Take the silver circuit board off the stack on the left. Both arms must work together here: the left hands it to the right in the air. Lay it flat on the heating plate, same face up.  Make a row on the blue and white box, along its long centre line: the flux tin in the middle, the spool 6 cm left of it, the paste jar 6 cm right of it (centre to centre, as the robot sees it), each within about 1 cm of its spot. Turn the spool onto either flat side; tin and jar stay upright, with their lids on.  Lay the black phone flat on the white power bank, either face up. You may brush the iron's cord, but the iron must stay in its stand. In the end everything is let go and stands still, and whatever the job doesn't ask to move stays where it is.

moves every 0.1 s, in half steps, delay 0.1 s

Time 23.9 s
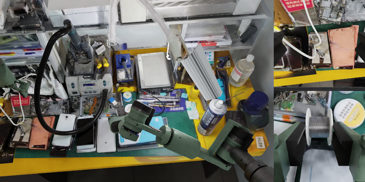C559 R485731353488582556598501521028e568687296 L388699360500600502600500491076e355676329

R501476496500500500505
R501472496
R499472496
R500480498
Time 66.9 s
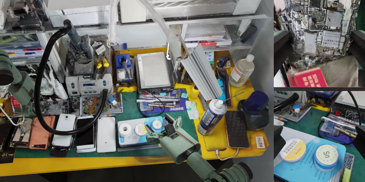C559 R519713340455543578587500550075e597709215 L394738369500600500481500402065e328646329

L504472499
L504472499
L506472499
L506472499
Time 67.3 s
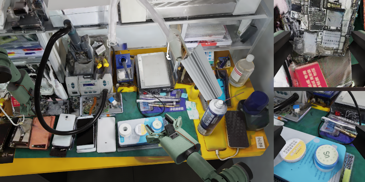C559 R519713340455543578587500550075e597709215 L394733368500600500480499402065e328644330

L504472499
L504472498
L502484500
L502496500
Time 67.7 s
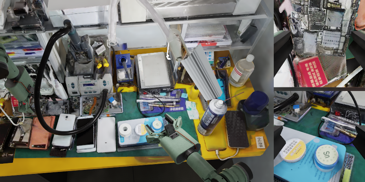C559 R519713340455543578587500550075e597709215 L395728368500600500480500402065e328642331

hold
hold
L546470500500504500500e534500526
L627412496502514502500e600492572
L644396494506520501500e617482580
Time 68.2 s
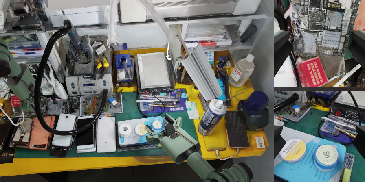C559 R519713340455543578587500550075e597709215 L402722367498600500479499402065e332642334

L576442496506512501500e564484540
L514486500
hold
hold
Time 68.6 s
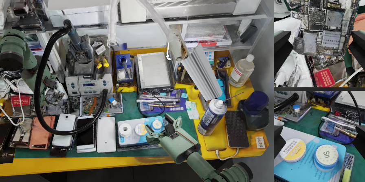C559 R519713340455543578587500550075e597709216 L416712367498600503472502404065e345639343

hold
R488502503500498502500e499502504
R453502512501492506500e492506529
R410500522499484508500e482512563
R369496529499476510500e472512594
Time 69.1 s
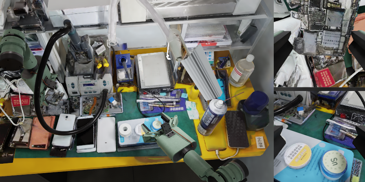C559 R512713342451542576585502553075e595710221 L416712367498600503472502404065e345639343

R341490532500470512500e463508620
R320486529500464512500e457500639
R310480526501462508500e449486654
R313478524501462504500e443472658
